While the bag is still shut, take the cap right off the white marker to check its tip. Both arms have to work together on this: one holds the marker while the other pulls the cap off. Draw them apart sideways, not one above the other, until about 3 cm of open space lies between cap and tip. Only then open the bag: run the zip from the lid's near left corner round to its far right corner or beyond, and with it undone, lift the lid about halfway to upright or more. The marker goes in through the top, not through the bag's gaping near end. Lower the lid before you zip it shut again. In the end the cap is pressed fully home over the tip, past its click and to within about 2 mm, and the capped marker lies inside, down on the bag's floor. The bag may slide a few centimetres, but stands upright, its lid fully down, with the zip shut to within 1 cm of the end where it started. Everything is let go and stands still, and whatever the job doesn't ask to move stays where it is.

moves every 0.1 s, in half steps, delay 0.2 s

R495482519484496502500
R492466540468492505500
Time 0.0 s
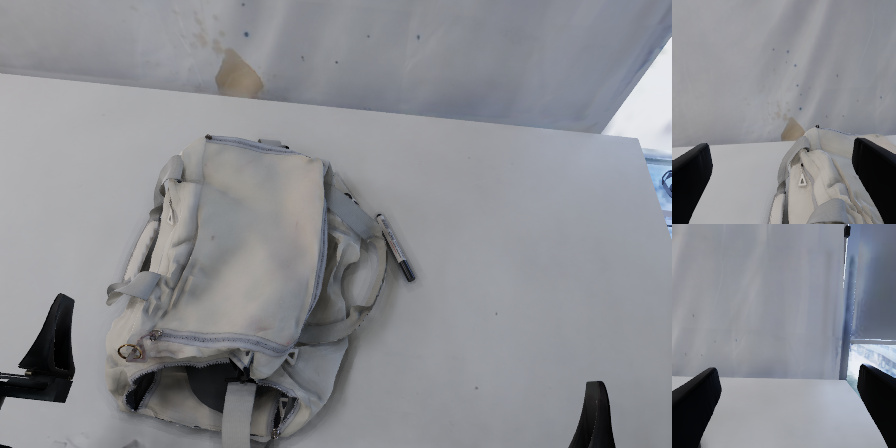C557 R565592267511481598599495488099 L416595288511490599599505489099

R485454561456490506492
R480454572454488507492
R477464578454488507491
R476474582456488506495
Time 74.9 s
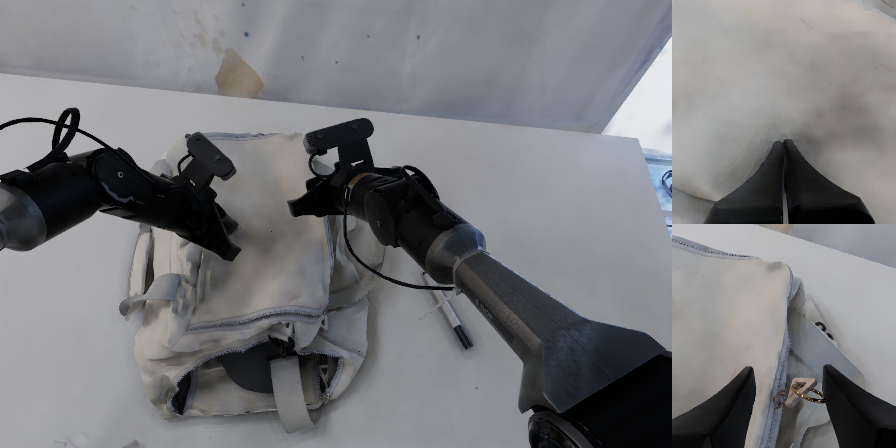C557 R493625349463566566590508543049 L456629332536588532569498427000

R499516494 L497530496
R499516494 L497526494
R499516494 L497524494
R499516494 L497524494
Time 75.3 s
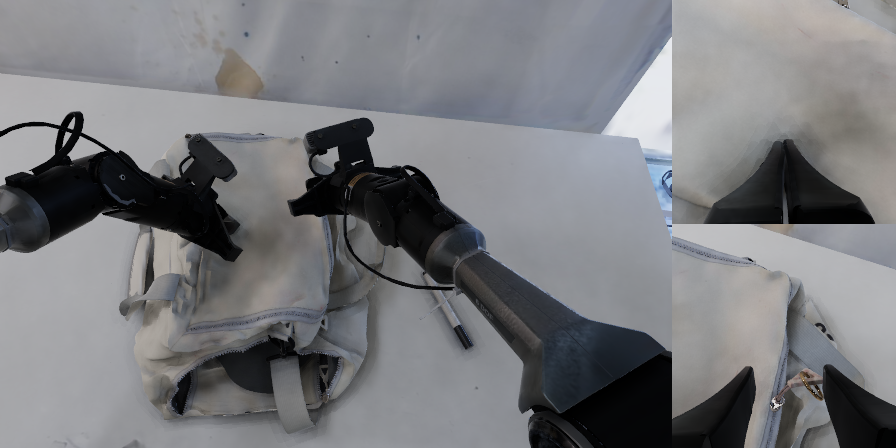C557 R493625349463566566590508543049 L457630333536587532569498427000

R499516494 L497524494
R499516494 L497524494
R499516494 L497524494
R499514494 L495524493
R499512496 L495522493
R499508496 L495520493
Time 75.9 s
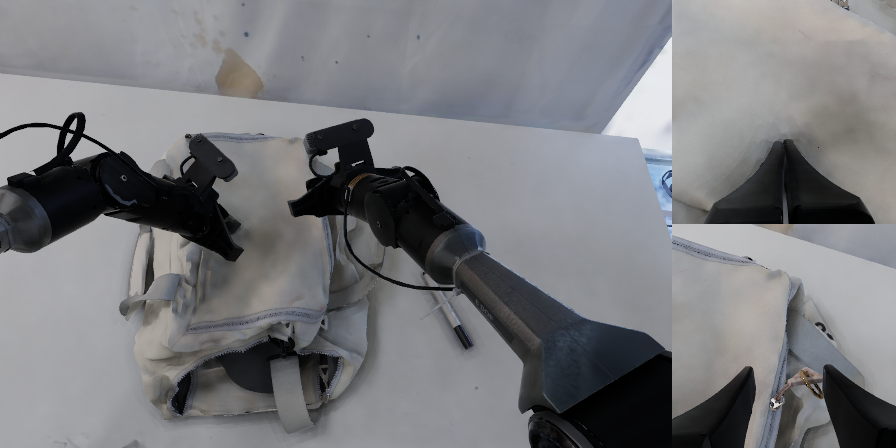C557 R493626349463566566590508543049 L457631333536587533569499427000

R497506496 L495520493
R498506498 L495520493
R498504498 L495520493
R498504498 L495520493
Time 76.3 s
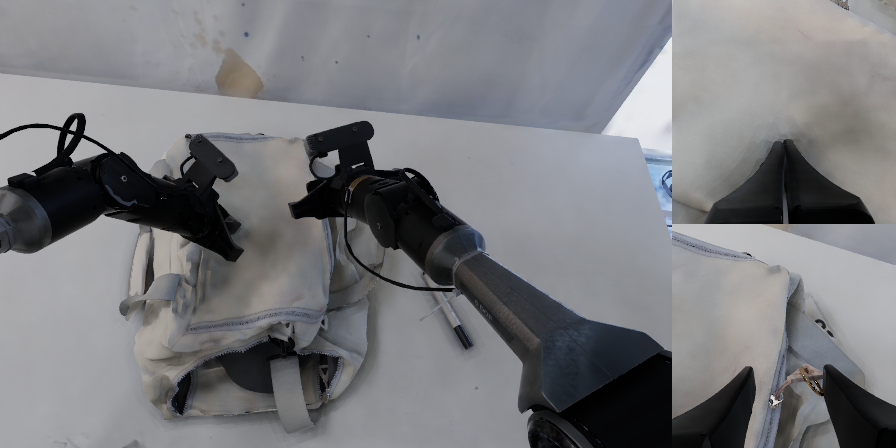C557 R493627349463566565590508543049 L457631333537587533569499427000

R498504498 L495520493
R498504498 L495520493
R498504498 L495520493
R498504498 L495520493
R498502498 L495520493
L495520493
L495520493
R502502500493510509500 L495520493
R508502501488522518500 L495520493
R511502504483530525500 L495520493
R513502506482534527500 L495520493
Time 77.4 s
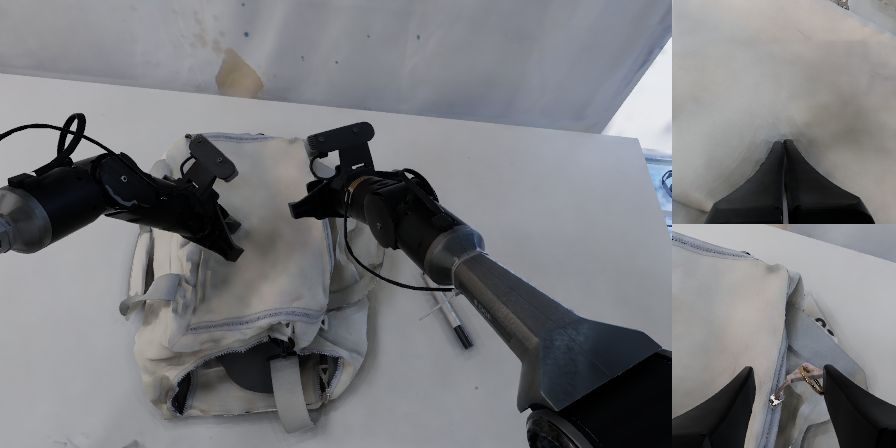C557 R494627349464566565592513538049 L457631333537587533569499427000

R516504510480534527500 L495520493
R516504512480536529500 L495520493
R516506514482536529500 L495520493
R514506514482536529500 L495520493
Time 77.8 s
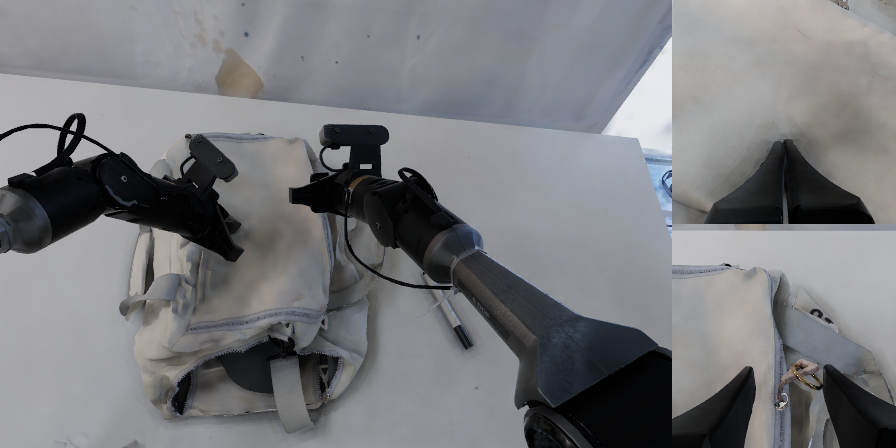C557 R495628350465567565594530518049 L457631333537587533569499427000

R512504510487524518500 L495520493
R509500507491514507500 L495520493
R507498505496504501460 L495520493
R507496503498502498460 L495520493
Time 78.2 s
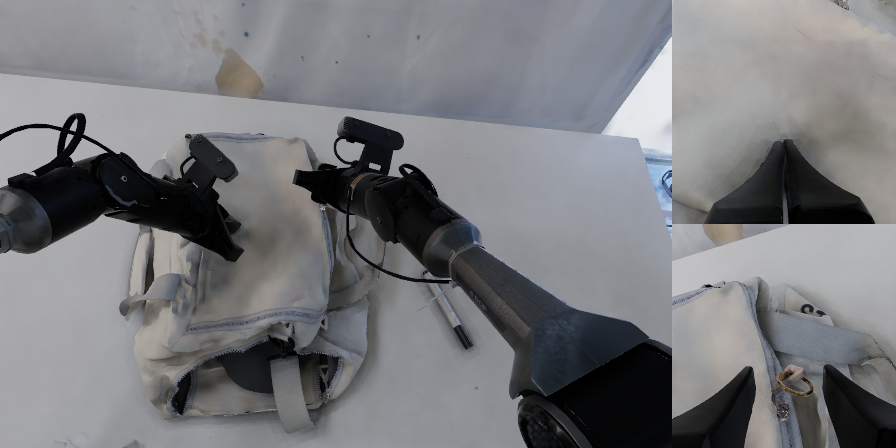C557 R496629351467568565590543501049 L457631333537587533569499427000

R507496503500500498465 L495520493
R506498501500500498474 L495520493
R506496501500500498474 L495520493
R506498501500500498474 L495520493
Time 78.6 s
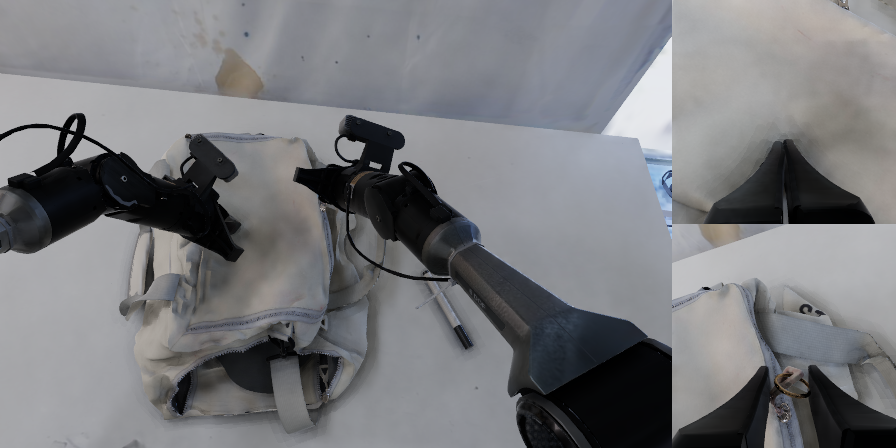C557 R496629352467568565590543500027 L457631333537587533569499427000

R507498503 L495520493
R506498501 L495520493
R506498501 L495520493
R507498503 L495520493
R507498503 L495520493
R506496501 L495520493
R507496503 L495520493
R507498503 L495520493
R506498501 L495520493
R506498501 L495520493
R506498501 L495520493
R507498503 L495520493
R506498501 L495520493
R498498514 L495522495
R492498527500502500490 L495526497
R487498536 L495526497
R484494541500502502490 L495524495
R481484547 L495524495495500505500
